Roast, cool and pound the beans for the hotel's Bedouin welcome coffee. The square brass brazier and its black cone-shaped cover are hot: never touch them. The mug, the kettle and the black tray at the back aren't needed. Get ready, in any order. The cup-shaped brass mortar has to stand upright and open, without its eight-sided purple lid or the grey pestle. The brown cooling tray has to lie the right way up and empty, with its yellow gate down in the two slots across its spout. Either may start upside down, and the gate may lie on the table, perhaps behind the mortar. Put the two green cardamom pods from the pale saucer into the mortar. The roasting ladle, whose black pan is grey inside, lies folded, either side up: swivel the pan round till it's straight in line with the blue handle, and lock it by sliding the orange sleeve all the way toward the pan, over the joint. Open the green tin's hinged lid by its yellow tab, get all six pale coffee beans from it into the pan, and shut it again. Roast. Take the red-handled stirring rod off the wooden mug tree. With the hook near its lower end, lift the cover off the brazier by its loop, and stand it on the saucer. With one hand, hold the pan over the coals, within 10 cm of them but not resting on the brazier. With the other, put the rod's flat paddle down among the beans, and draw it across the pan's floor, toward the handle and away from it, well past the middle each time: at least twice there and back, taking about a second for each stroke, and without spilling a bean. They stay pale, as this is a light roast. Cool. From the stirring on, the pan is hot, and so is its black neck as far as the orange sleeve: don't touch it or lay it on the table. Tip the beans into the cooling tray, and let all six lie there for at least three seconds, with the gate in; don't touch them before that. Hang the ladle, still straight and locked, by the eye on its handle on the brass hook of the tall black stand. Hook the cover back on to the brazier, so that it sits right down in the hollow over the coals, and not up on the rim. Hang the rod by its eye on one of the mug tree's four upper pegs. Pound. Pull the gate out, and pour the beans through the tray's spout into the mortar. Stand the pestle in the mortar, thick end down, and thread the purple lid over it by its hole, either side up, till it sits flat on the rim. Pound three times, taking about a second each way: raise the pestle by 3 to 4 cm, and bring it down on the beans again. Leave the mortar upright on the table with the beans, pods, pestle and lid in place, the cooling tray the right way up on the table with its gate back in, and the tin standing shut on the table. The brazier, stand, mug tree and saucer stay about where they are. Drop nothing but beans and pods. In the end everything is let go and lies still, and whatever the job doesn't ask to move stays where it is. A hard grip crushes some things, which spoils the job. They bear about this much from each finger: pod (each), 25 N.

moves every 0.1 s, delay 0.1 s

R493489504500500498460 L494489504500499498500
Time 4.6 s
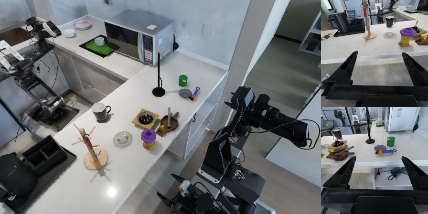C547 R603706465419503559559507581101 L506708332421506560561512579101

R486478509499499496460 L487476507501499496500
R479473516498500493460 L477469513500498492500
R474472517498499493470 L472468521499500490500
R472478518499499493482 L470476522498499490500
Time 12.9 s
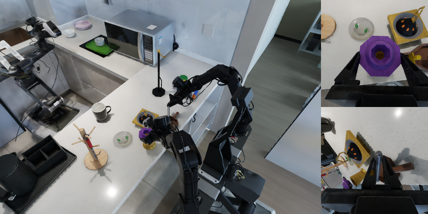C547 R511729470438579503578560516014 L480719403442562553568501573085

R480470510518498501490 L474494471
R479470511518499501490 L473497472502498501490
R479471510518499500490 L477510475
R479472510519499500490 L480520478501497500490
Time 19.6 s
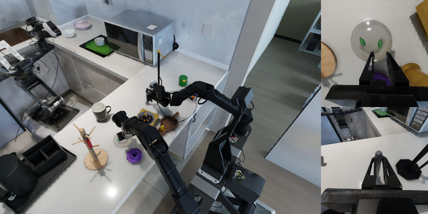C547 R477718493439521576578502563014 L452737412479590539590502544027

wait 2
R500500500500500500527 L498508504500499500500
R500501500500500500527 L497516509500497500500
R500500500500500500521 L496522510
R500497500 L496523509
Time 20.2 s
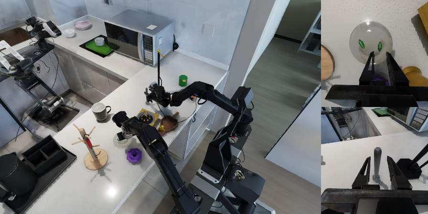C547 R477719493439522576578501563039 L452741414479590539589501546027

R500495500 L496517506
R500496500 L496512505
R500497500 L498506503
R500497500 L498502502
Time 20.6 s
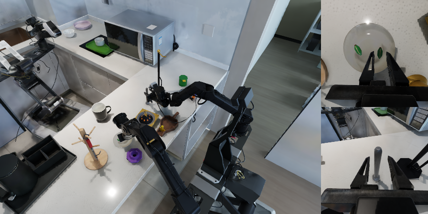C547 R477719493439522576578501563039 L451746416479590538589501546027

R507494490 L499500500500499501481
R515490480 L499500500500499501481
R521488474500499501460 L499500500500499500490
R523489471500498502461
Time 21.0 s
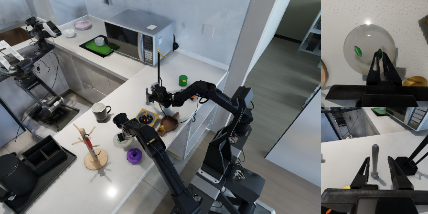C547 R482716488439522576578501563026 L450746416478590538589502546010

R529496487499496501475
R532502501499493500494
R536503513500493499500
R536503518500494499500
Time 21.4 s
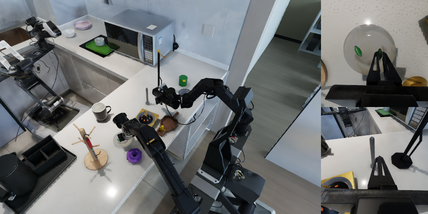C547 R493715486432521570572502569000 L450746416478590538588502547010

R535504516499494500500
R535504516499494500500
R535504516500494500500
R535504517500494500500
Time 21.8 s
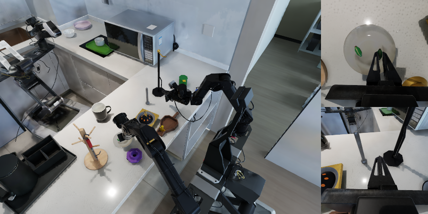C547 R506717491425522563565503576000 L450746416478590538588502547010

R535505517500493500500
R534506518499493500500
R534506520499494500500
R533506521500494500500
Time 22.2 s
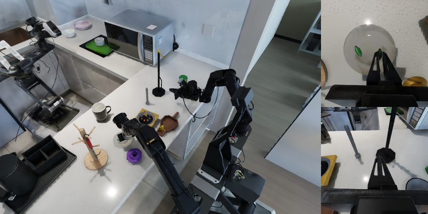C547 R518718497418522553556504583000 L450746416478590538588502547010

R531509523500494500500
R530512524499494499500
R529513525499494499500
R529513526499494499500
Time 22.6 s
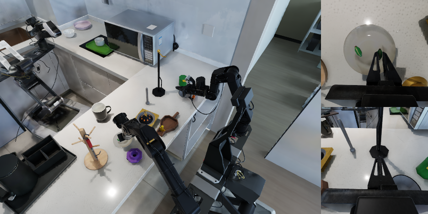C547 R529721505412521544545505589000 L450746416478590538588502547010

R527513528499494500500
R526513529499494500500
R524515530499494500500
R523515530499494500500
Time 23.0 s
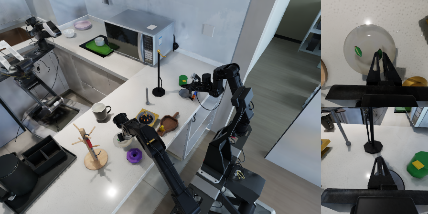C547 R538726514408522533535506594000 L450746416478590538588502547010

R521515531499494500500
R520514531500494500500
R513510522
R511508519499498500500
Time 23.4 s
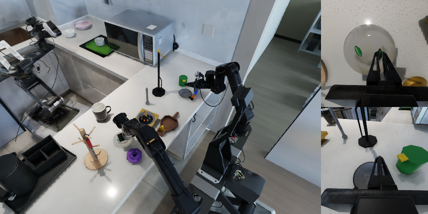C547 R546730525406522526528507596000 L450746416478590538588502547010

R509508515499495501500
R511507520500497501500
R508508514
R506505510500498500500
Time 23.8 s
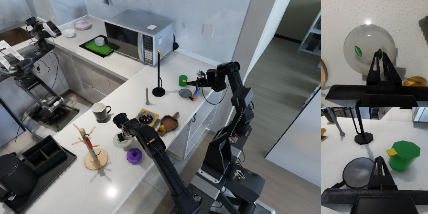C547 R549733529404521521523508597000 L450746416478590538588502547010

R505504509500497500500
R506504511500498500500
R505504509
R504504507500498500500
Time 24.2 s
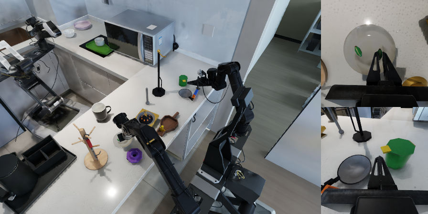C547 R551734532404521517519507598000 L450746416478590538588502547010

R504504507
R504504508
R503503506500499500500
R501502503
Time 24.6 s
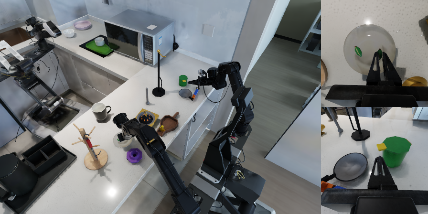C547 R552735534403521515517508598000 L450746416478590538588502547010

hold
hold
hold
R490503502500499500500 L501486500
R479506503500498500500 L501473500
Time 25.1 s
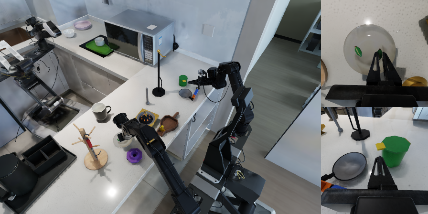C547 R551735535403520515516507598000 L451746416479591537588501547010

R476503502 L510466499503499501500
R479499500499497500500 L520464497506499502500
R484496502 L526468495505499502500
R491482504 L531465494506499501500
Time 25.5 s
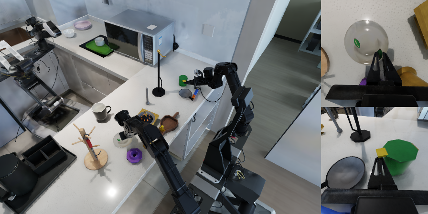C547 R544736536403521511513508599000 L457737414479590538587500549010

R497469504 L535461492507498501500
R499459509 L534462492506499501500
R498458514503500502500 L530465494506499502500
R498466520 L528472494506499501500
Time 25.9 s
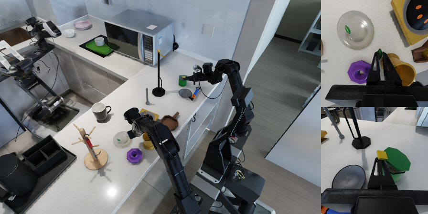C547 R543725538403521511513508599000 L469726411478588542586496552010

R498471524 L529477493506499501500
R498478529 L529487493506499501500
R498482531 L529496493505499501500
R498490532 L524508493504499500500
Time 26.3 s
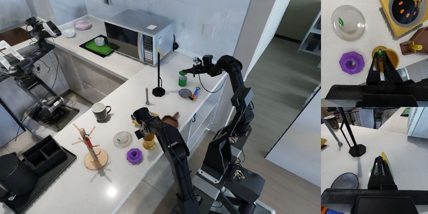C547 R542716548403520511513507599000 L480724408477586546584493554010

R498496531 L519515495504500500500
R498500527 L510510497
R499501523 L505502498
R499501513 L500495502
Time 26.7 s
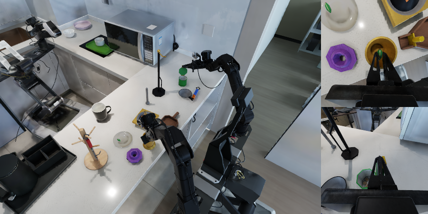C547 R541715559403520511513508599000 L485729406478585548584492554010

R500501506 L500494502
R507495492500500500540 L500494502
R514490482500500500540 L500494502
R520500480501499499540 L500496502
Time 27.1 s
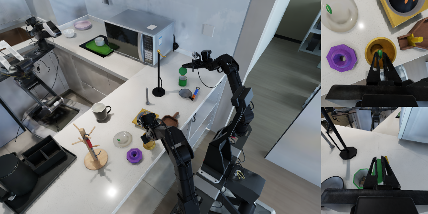C547 R543715557403521511513509599030 L485728406477584549584491554010

R521512482502498498540 L500498501
R522525484499499497540
R521530484498499496532
R517527487500496494516
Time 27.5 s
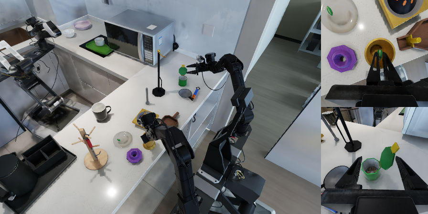C547 R551722550403524509510505599085 L485727406477584549584491554010

R512524490500495493505
R508520493499496494500
R504511497499498497500
R500510499500496495500
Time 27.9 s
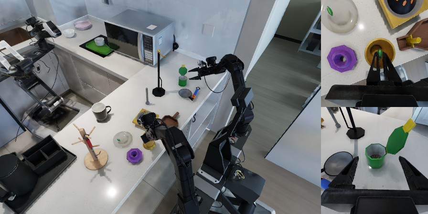C547 R554729547405531503505504600089 L485727407477584549584491554010

R497510500502494493500
R496509501501495493500
R496509500501496494500
R496506499501497496500
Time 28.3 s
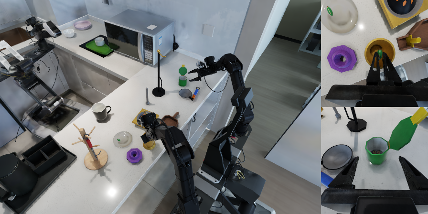C547 R554733547408539498498501600089 L485727407477584549584491554010

R496506500500496496500
R497507500501496495500
R496507501501496495500
R496506500501496496500
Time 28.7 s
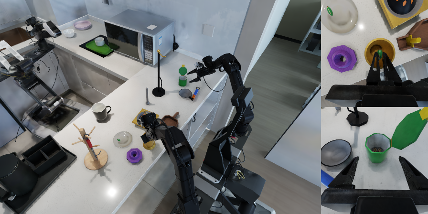C547 R554736547411545493493500600089 L485727407477584549584491554010

R497503501500498498500
R498501500
hold
hold
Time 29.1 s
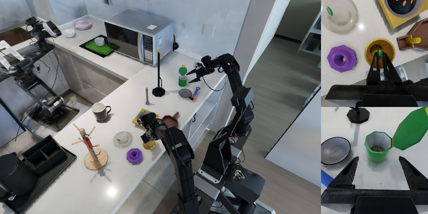C547 R553737547412546492491500600089 L485727407477584549584491554010

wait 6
R490505499500502500500 L500500500499500500516
R481510498500505500500 L500500500499500500516
R476514495 L500500500500500500510
R477516494
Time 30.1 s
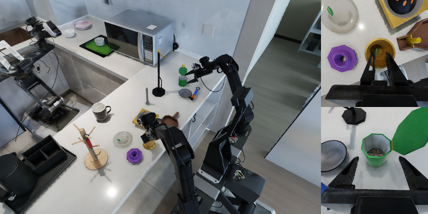C547 R547739547412547496496501600089 L485727406477584549584492554025

R483511498
R488511499
R494505500 L500487497
R497501501 L499473494500499500500
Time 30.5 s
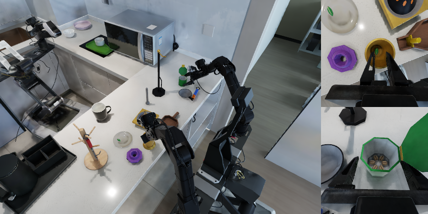C547 R542743546412547495495501600089 L485727406478585548584492554025

R499499501501500500460 L486477500500496501500
R500499501501500500460 L474488507499493501500
R500499501501500500460 L467505508497491500500
R500500500500500500460 L466515507496491500500
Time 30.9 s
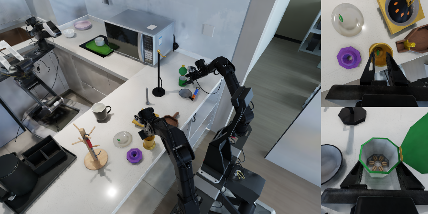C547 R542743546412547496495501600063 L479720408473584546580493559025

R500500500500500500460 L466517505496491500500
R500500500500500500460 L467517505497491499500
L466517504497491499500
L466518502496492500500
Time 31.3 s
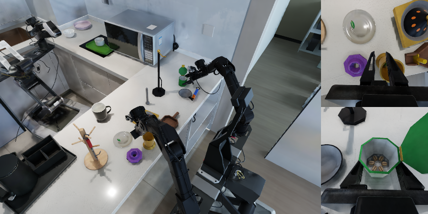C547 R542743546412547496495501600063 L466724410468586540573495568025

L466519500496492500500
L467519499497492499500
L479514499498494499500
L482513498498495500500
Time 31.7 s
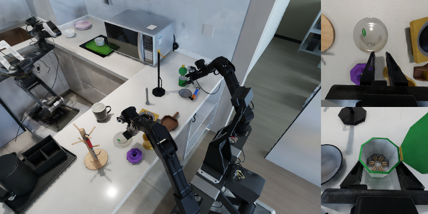C547 R542743546412547496495501600063 L455729410464587534566498575025

L482512497498495500500
L481511498498495500500
L485510496498496499500
L489509497499497499500
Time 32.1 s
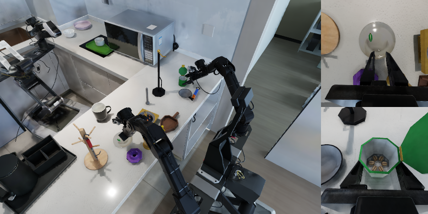C547 R542743546412547496495501600063 L450732410462587531563500578025

L490508497499497500500
L490507497499497500500
L491507498
L491506497499497499500
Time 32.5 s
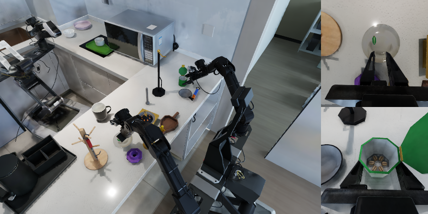C547 R542743546412547496495501600063 L447734410462587530561500579025

L491507497499497499500
L491506497
L494505497
L497504497
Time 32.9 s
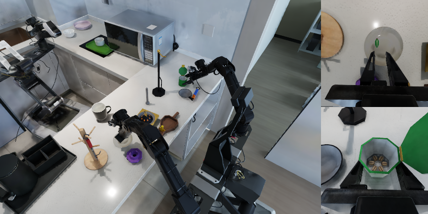C547 R542743546412547496495501600063 L444735409461588528559500581025

L498502498
L498502499
L498502499
L499502499
L499501499
hold
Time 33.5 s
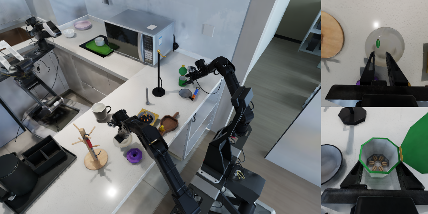C547 R542743546412547496495501600063 L444736409462588528559500581025

hold
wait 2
R501486499501500499490 L496509502
R501472498503499498490 L491517505
R502469494508496493490 L489523506
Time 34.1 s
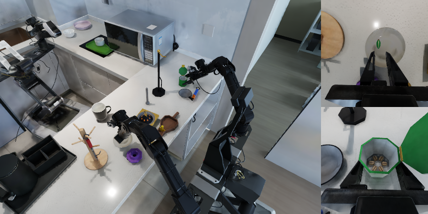C547 R543742545414550495496502600063 L443738410461588528558500581025

R503472492513494489490 L490524506
R503477489513493486490 L493519505
R503481488513493486490 L495514505
R503482489513494487490 L497506503
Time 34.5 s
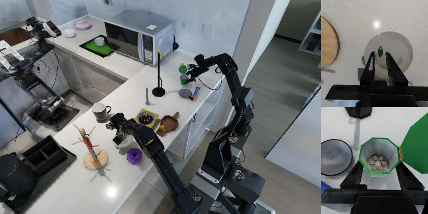C547 R545736541426567498486487598063 L440745411462588527558501581025

R504482488513494487490 L499502502
R504484487513493487490 L499500501500501501483
R503485487513493487490 L500500501500501501483
R503488487512493486490 L500500501500500500490
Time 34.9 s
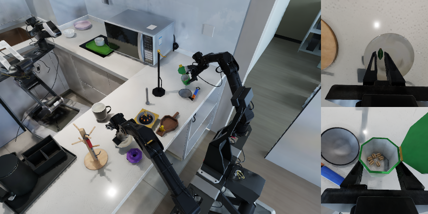C547 R548733537442581505473475593063 L439746412461588527559501581010

R504489487512493486490
R504491488512493487490
R504493488512493487490
R504496487512493486490
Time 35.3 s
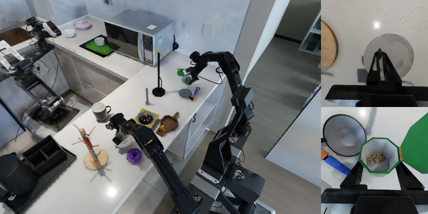C547 R550731533459590514459468585063 L439746412461588527559501581010

R504499486512493486490
R501498490507496492490
R501497492506497494490
R502498495507497493490
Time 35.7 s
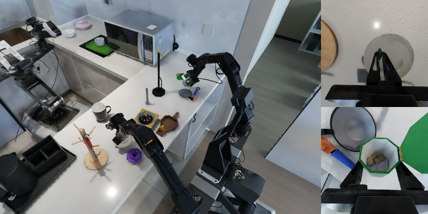C547 R552732529472593523448466578063 L439746412461588527559501581010

R503498494507496493490
R500497494506496495490
R501497495506497495490
R502498495506497494490
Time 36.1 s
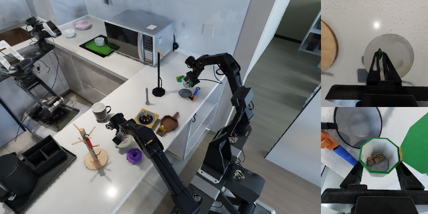C547 R554732526481594529441466573063 L439746412461588527559501581010

R501498494506496494490
R500497497504498497490
R499496499
R499496501
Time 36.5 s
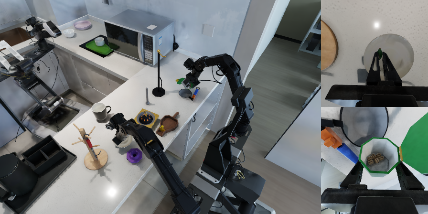C547 R554733525486593533437466570063 L439746412461588527559501581010

R500496501
R499496501
R499496501
R499497501
R499498501
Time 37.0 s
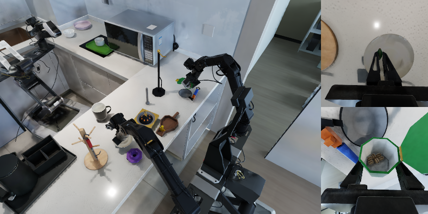C547 R554732525486593533437466570063 L439746412461588527559501581010

hold
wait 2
R500503500503500497490 L502486501
R500506500506501493490 L504472501501501500500
R499510497509501490490 L513468501502502501500
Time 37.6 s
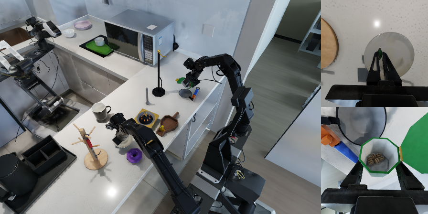C547 R554731526489591539437463568063 L440744411463589526559501581010

R499512496510500489490 L522468500503502502500
R499511494509500489490 L529471499503503501500
R499509495509500489490 L531473500503504501500
R498507495509500490490 L529473498503503501500
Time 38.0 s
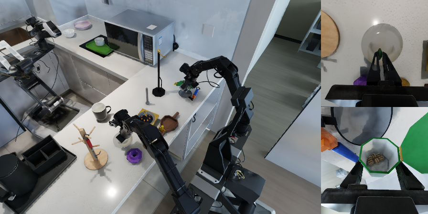C547 R554734525503585553432463563063 L449735410464589528561500579010

R497505495509500491490 L529473498502503501500
R498504495509500491490 L530473498502503501500
R498503495509499491490 L531474498503503501500
R498503495508499491490 L532476497502504501500
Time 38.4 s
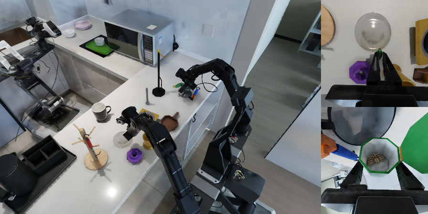C547 R553734524512576564428462558063 L461728409466589531563498577010

R498503495507500491490 L532477497502504501500
R499504495507500491490 L533479498503504500500
R498503496508500492490 L534482497503504500500
R498502496508500492490 L533492497503503501500
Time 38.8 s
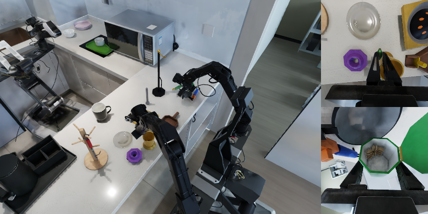C547 R553733523520566573424464554063 L473723408468589533567496574010

R498502496507499492490 L532500497503503501500
R497502496507499492490 L528510497502503500500
R498502496508500491490 L523515497501503500500
R498503496508500492490 L513510498
